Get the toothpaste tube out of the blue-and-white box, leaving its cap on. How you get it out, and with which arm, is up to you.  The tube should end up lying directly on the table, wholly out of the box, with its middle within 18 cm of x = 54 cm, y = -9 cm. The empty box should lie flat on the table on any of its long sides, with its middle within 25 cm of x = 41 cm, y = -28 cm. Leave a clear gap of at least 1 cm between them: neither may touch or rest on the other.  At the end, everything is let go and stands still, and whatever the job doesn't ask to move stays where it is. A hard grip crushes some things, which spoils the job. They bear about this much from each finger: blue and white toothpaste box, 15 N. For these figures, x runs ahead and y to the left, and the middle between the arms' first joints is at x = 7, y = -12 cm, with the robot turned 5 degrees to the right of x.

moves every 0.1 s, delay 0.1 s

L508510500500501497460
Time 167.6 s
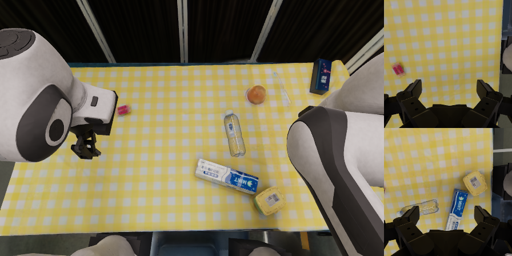C568 R567638292499600499490499400085e557552175 L439640299500600497494497400085e432552184

L516520501499501494460
L523530502499501492460
L523530503499502492460
L523528502499502491463
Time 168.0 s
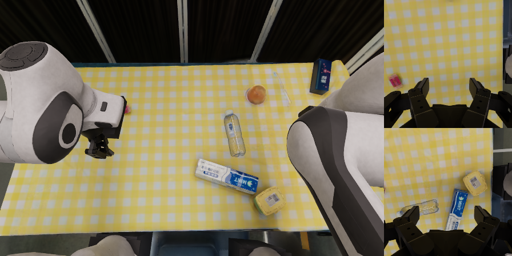C568 R567638292499600499490499400085e557552175 L447650299509599495492496400054e431550188

L514517501499501494473
L514518502499501494482
L519521502499501492491
L525531501499502490500
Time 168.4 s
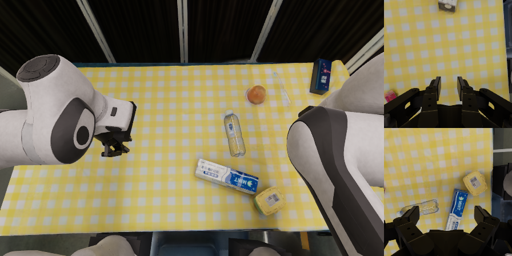C568 R567638292499600499490499400085e557552175 L453657299517598493490495401027e430548194

L515521502500501494500
L515517502499501493500
L519519501499502491500
L524531501498502489500
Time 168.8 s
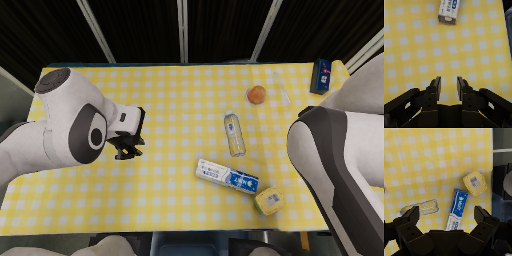C568 R567638292499600499490499400085e557552175 L462667299530595491487494401026e429546204

L515522502499501494500
L515517502500501493500
L519518502500502490500
L525530500498502488500
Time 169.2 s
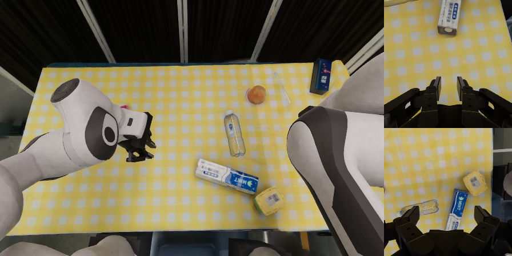C568 R567638292499600499490499400085e557552175 L468675299539592489484495401026e430545214

L515522503499501493500
L516516504499501491500
L519518501499502488500
L522529499498503487500
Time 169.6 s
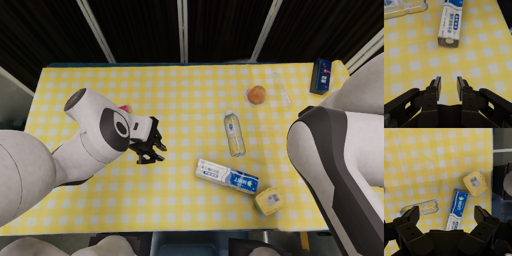C568 R567638292499600499490499400085e557552175 L476684299551585486481495402026e434545228

L523530502498503487500
L524523502498502485500
L516518501499501488500
L514517501499502489500
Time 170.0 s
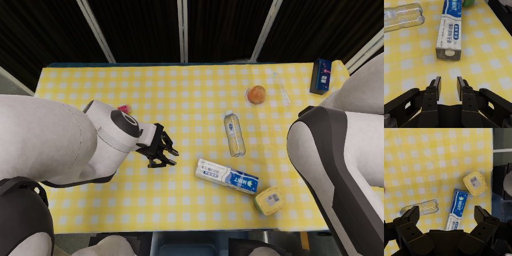C568 R567638292499600499490499400085e557552175 L485695298565574481476496403026e443550246

L514512501499502489500
L512514500498502489500
L509512500499501492500
L509507501499501493500
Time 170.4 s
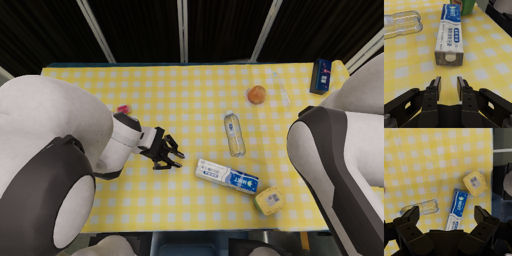C568 R567638292499600499490499400085e557552175 L490701298574563477473497404026e447556257

L507505500500501494500
L505506500499501494500
L504506500499501494500
L505505500499501494500
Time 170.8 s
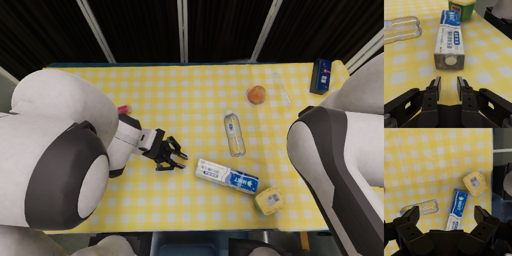C568 R567638292499600499490499400085e557552175 L493703297580555475471499404026e449560264

L506506500499500494500
L505505500500500496500
L502503501
hold
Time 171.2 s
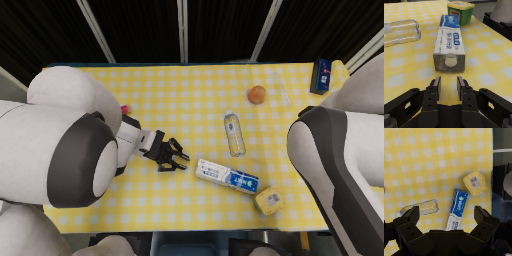C568 R567638292499600499490499400085e557552175 L494705297582550474470500405026e449563268

hold
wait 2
L504499498
L509499495
L511499493
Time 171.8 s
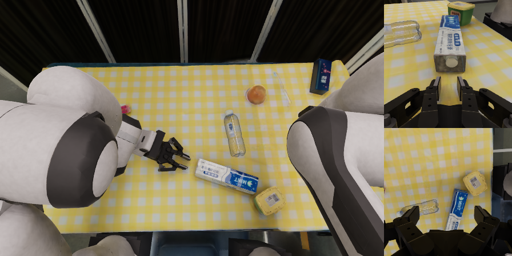C568 R567638292499600499490499400085e557552175 L496705296583550474470500404026e450563268

L511501494
L510500496500501500500
L509500497
L506501498
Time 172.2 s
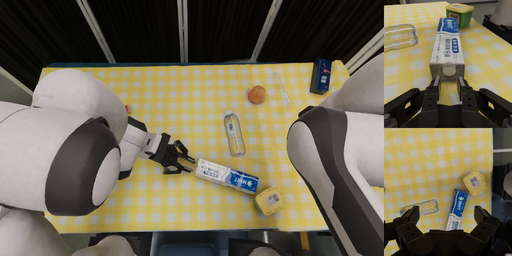C568 R567638292499600499490499400085e557552175 L500704294583550473470500405026e451562267

L505501499
L506501498
L507501498
L506501498
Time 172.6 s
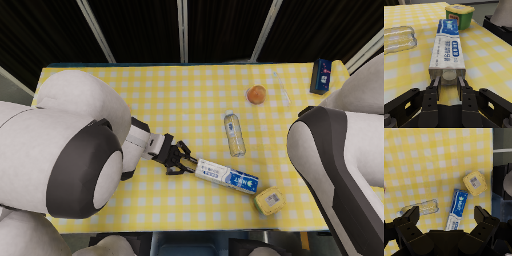C568 R567638292499600499490499400085e557552175 L502704294583549473469500405026e452562266

L504500499
L504500500
L502500500
hold
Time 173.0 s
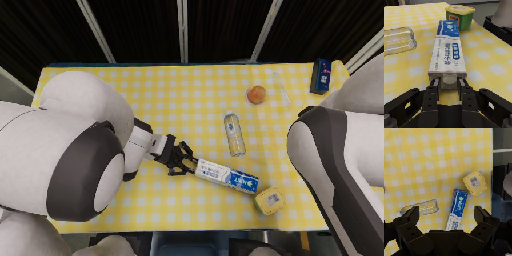C568 R567638292499600499490499400085e557552175 L504704293583550473469500405026e452562266

hold
hold
L500501500500500501474
L500500500500500500474
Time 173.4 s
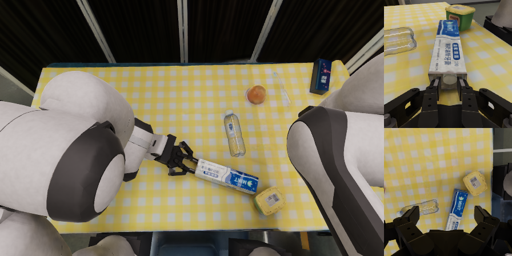C568 R567638292499600499490499400085e557552175 L504705293583550473470500405025e452562266

L501500500500500500477
L500500500500500500479
L499500500500500500479
L498499501500500500479
L491499503
L484498505
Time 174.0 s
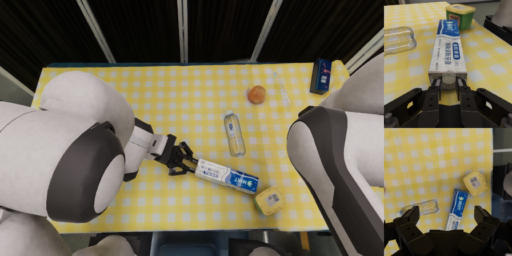C568 R567638292499600499490499400085e557552175 L503705293582550474470500405021e452562266

L473498509
L467498511
L464499512
L465500511
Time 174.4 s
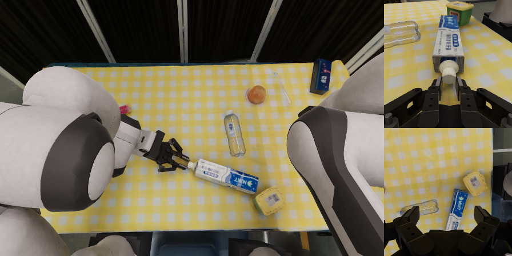C568 R567638292499600499490499400085e557552175 L490704298582551474470500405021e448562268

L468500510
L468499510
L467499510
L467499510
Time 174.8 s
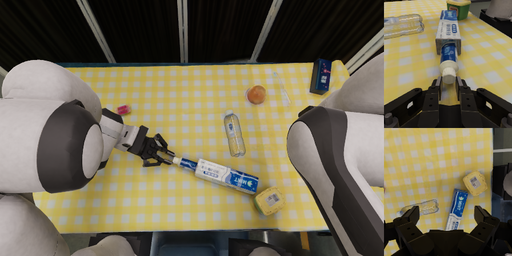C568 R567638292499600499490499400085e557552175 L479704301582551474470500405021e443564270

L467499511
L467500511
L468500510
L469500509
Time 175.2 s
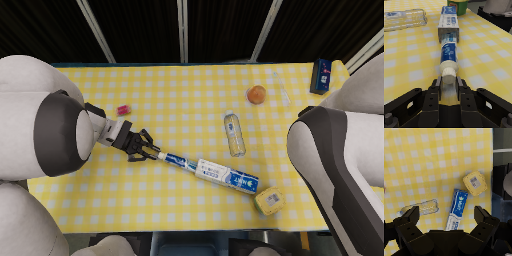C568 R567638292499600499490499400085e557552175 L465704306582551474470500405021e438566273

L473500508
L478500507
L482500506
L486500504
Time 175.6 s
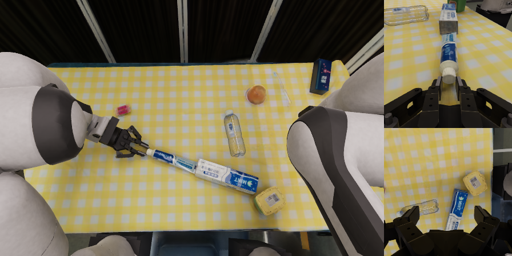C568 R567638292499600499490499400085e557552175 L455705309582550474470500405021e434568276

L488500504
L490500502
L491500502
L491500502
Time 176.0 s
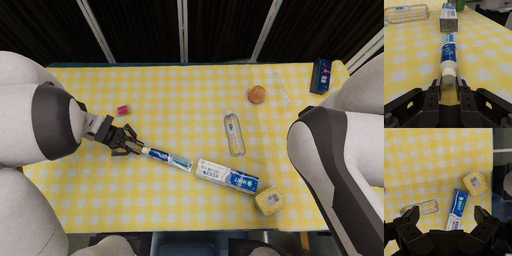C568 R567638292499600499490499400085e557552175 L450705311582550474470500405021e433569277

L492500502
L492500502
L493500501
L495500501
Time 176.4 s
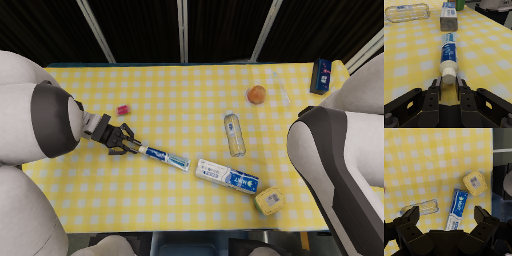C568 R567638292499600499490499400085e557552175 L447705311582550474470500405021e432570278

L498500500
hold
hold
L499500499500500500524
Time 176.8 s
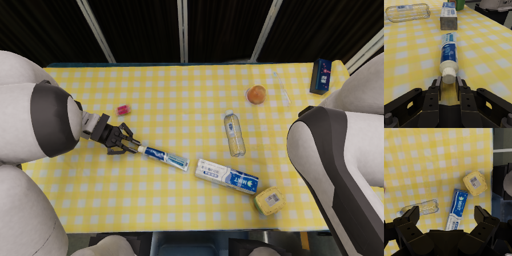C568 R567638292499600499490499400085e557552175 L447705312582550474470500405021e431570278

L499500499500500500524
L498500500500500500524
L498500500500500500516
L494496502500500500507
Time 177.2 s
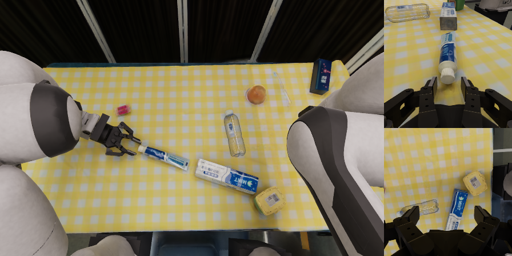C568 R567638292499600499490499400085e557552175 L446705311582550474470500405045e431570278

L489493504
L485477505500500500540
L485465505500500500540
L490453503500500500537
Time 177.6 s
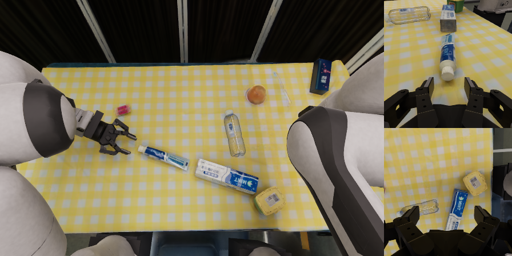C568 R567638292499600499490499400085e557552175 L442699313583550474469500405053e429568275

L493452501499500500528
L497460499499500500519
L499468500500500501510
L501485499
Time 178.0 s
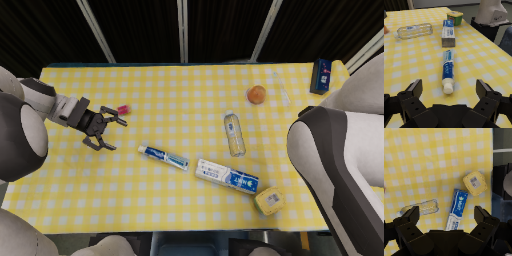C568 R567638292499600499490499400085e557552175 L439679314583550473469500405085e428559264

L501496499
L500503499
hold
hold
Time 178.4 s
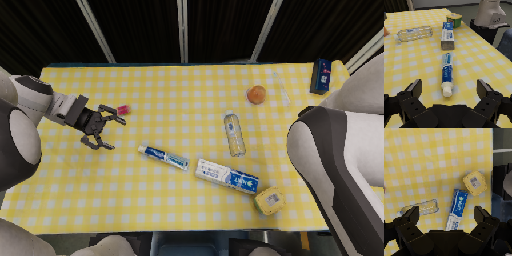C568 R567638292499600499490499400085e557552175 L439678313582550473469499405085e428558262

hold
hold
hold
hold
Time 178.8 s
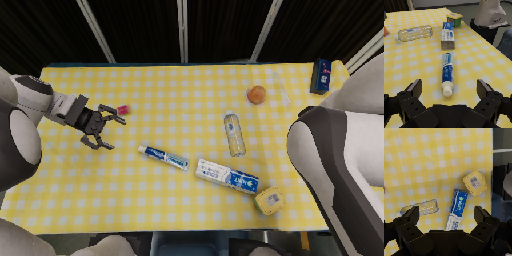C568 R567638292499600499490499400085e557552175 L439678314582550473469500405085e428558262

hold
hold
hold
hold
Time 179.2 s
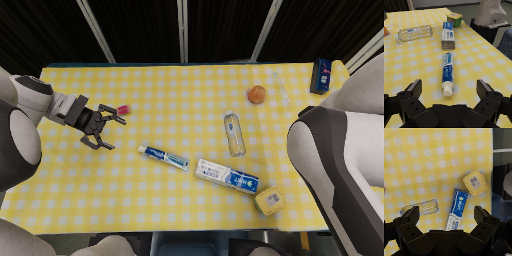C568 R567638292499600499490499400085e557552175 L439678314582550473469500405085e428557262

hold
hold
hold
hold
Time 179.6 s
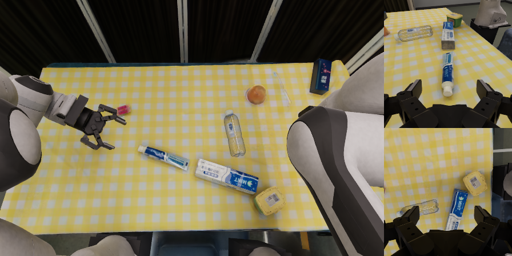C568 R567638292499600499490499400085e557552175 L439678314582550473469500405085e428557262

done
